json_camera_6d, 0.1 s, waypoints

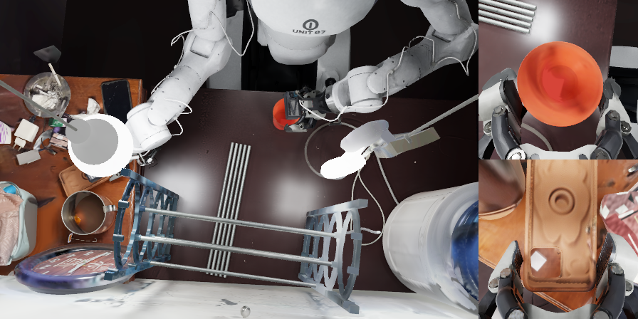R -375 15 1300, -64 40 65, -50 -87 4, 87. L 137 -130 1322, -71 17 68, -9 -98 15, 87. Camera 1333, 0 -15 -99
{"right": {"position": [-0.375, 0.015, 1.300], "rotation": [-0.583, 0.296, -0.756, -0.495, -0.868, 0.042], "gripper": 0.087}, "left": {"position": [0.137, -0.130, 1.322], "rotation": [-0.698, -0.047, -0.714, -0.089, -0.984, 0.152], "gripper": 0.087}}

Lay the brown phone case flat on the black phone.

{"right": {"position": [-0.377, 0.014, 1.299], "rotation": [-0.580, 0.293, -0.760, -0.499, -0.865, 0.048], "gripper": 0.059}, "left": {"position": [0.081, -0.133, 1.337], "rotation": [-0.703, -0.048, -0.709, -0.081, -0.986, 0.147], "gripper": 0.082}}
